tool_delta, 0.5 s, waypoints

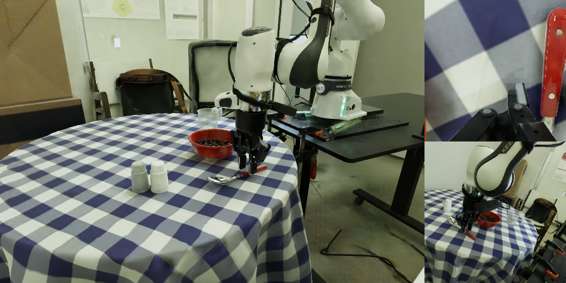R 93 328 637, 0 100 3, 55 3 -84, 37. Camera 347, 0 37 93, 100 0 0

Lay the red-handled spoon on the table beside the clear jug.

R498505501498498501463
